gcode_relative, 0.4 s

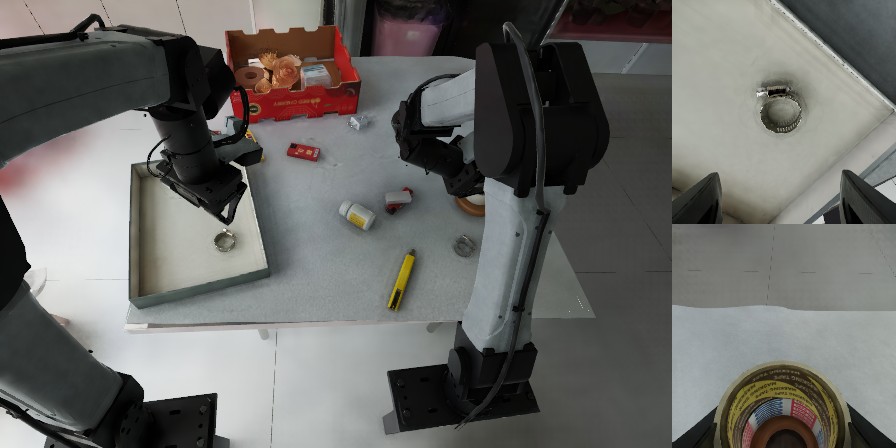R 357 -381 69, -6 -90 -44, -100 6 1, 49. L 292 123 111, 0 0 -100, -65 -76 0, 59. Camera -60 -1 556, 56 -12 -82, -13 -99 6

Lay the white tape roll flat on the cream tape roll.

T1 G91 G1 X-0.4 Y0.1 Z-2.4 A-0.2 B0.9 C0.1 S37.5
T2 G91 G1 X0.4 Y-0.4 Z0.5 A-0.1 B-0.1 C-0.1 S59.2
